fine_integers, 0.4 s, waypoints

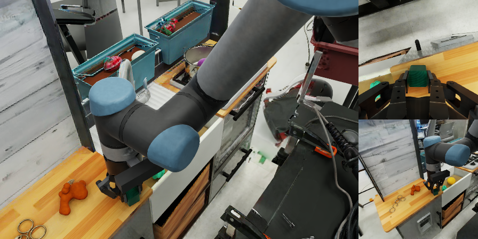R 587 175 32, 0 0 -100, 22 98 0, 27. Camera 241 406 660, 46 -54 -70, -76 -65 0
58743,17458,3213,-3436,-31210,-19,2733

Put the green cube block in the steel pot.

59069,15928,7544,-3182,-31289,-40,33
